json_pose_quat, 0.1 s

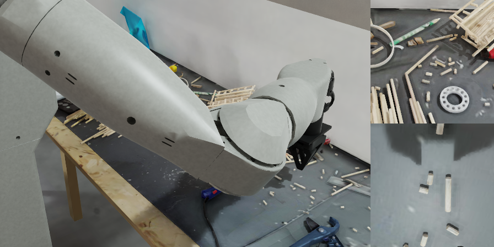R 622 -299 78, -1 0 -100, 98 20 -1, 23. L 450 233 163, 94 -2 -34, -2 -100 1, 89. Camera -136 -877 703, 51 70 -49, 81 -59 0
{"right": {"position": [0.622, -0.299, 0.078], "rotation": [0.005, -0.633, -0.774, 0.005], "gripper": 0.023}, "left": {"position": [0.450, 0.233, 0.163], "rotation": [0.010, 0.820, -0.005, 0.572], "gripper": 0.089}}

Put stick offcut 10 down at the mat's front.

{"right": {"position": [0.628, -0.292, 0.077], "rotation": [0.003, -0.627, -0.779, 0.003], "gripper": 0.024}, "left": {"position": [0.449, 0.234, 0.165]}}
